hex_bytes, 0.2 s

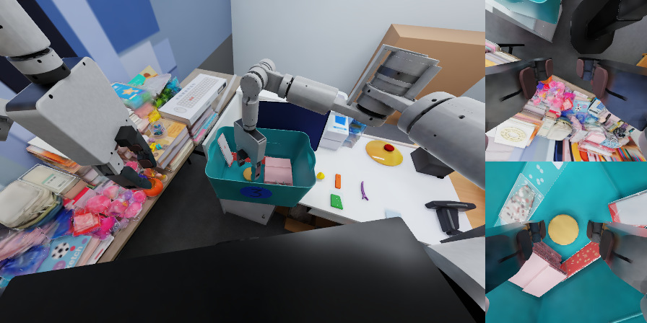R 27 689 431, 0 100 -3, -58 3 82, 98. L -278 396 233, -1 100 0, 10 0 -100, 60. Base. Head -9 54. Camera 741, 0 81 58, 100 0 0

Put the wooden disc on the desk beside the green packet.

7897CB7C87F67EE8570878008008008008008006A2800800803800800
